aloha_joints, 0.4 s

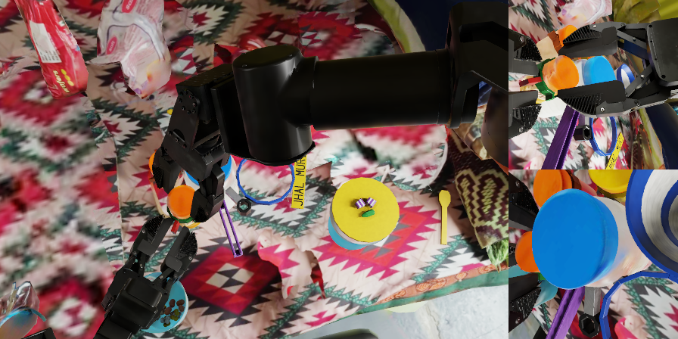R joints -88 -20 102 -91 148 -26 -56, 393 73 145, -24 35 -91, -84 -55 1, 51. L joints -30 71 -84 -132 35 6 35, 354 93 128, 76 -50 -42, -63 -73 -27, 18. Camera 158 6 865, 34 -8 -94, -23 -97 0
[-0.522, 1.231, -1.466, -2.298, 0.609, 0.103, 0.608, 0.22, -1.537, -0.351, 1.789, -1.581, 2.588, -0.455, -0.981, 0.62]

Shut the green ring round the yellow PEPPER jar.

[-0.437, 1.168, -1.401, -2.323, 0.620, 0.167, 0.700, 0.23, -1.537, -0.351, 1.789, -1.581, 2.588, -0.455, -0.981, 0.12]
